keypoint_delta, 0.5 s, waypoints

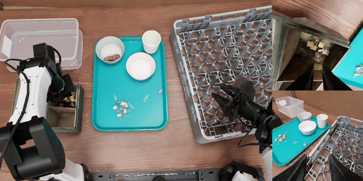R 260 702 219, -62 40 67, 74 1 67, 39. L -266 801 236, 1 100 -2, 91 0 41, 16. Camera 906, -1 95 30, 100 1 0

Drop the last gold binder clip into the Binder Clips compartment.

R500500500497500497503500503 L490506500494499500502499504
